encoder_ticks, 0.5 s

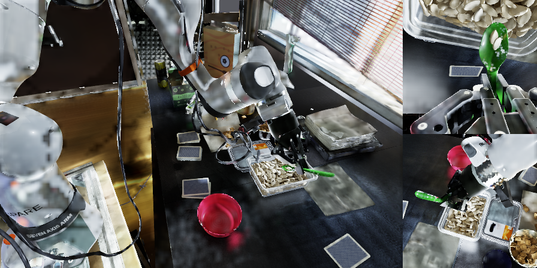R joints 41 42 -52 -122 -22 154 108, 587 -203 118, 6 -64 -76, 100 3 5, 14. Camera 164 -395 579, 38 66 -65, 85 -53 -3
2514,2528,1459,665,1794,3797,3275,14

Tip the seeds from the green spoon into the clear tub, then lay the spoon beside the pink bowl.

2664,2709,1365,718,1746,3695,3420,0
